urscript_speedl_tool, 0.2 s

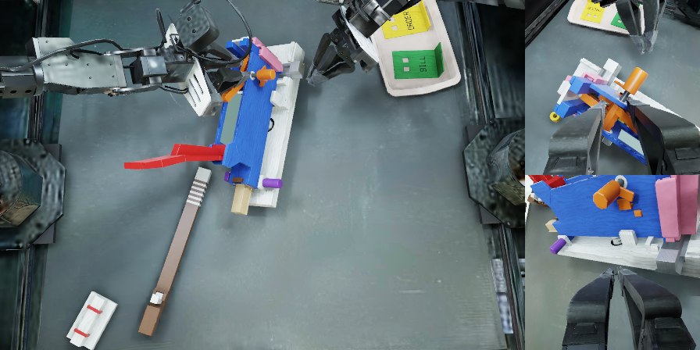R 81 747 356, -69 56 -45, -10 55 83, 0. L -41 723 359, 80 52 30, 42 -12 -90, 17. Camera 874, -1 97 24, 100 1 0

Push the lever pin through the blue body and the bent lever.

speedl(in_tool([0.000, 0.000, 0.000, -0.03, 0.01, 0.02]), a=5) # right
rq_move(255) # right
speedl(in_tool([-0.023, 0.026, 0.008, -0.30, 0.37, 0.42]), a=5) # left
rq_move(127) # left
